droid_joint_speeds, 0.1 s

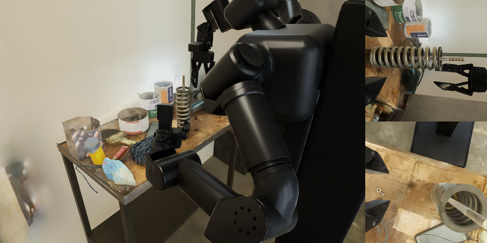R joints -130 -55 120 -132 -45 50 57, 360 -167 222, -2 12 -99, 97 23 1, 40. L joints 46 29 13 -140 21 4 -46, 278 99 176, 50 -85 -17, -86 -50 0, 61. Camera -261 720 648, 55 -67 -49, -77 -63 0

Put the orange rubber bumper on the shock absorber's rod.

[0.03, -0.45, 0.37, -0.05, 0.54, -0.45, 0.10, 0.60, 0.00, 0.00, 0.00, 0.00, 0.00, 0.00, 0.00, 0.40]
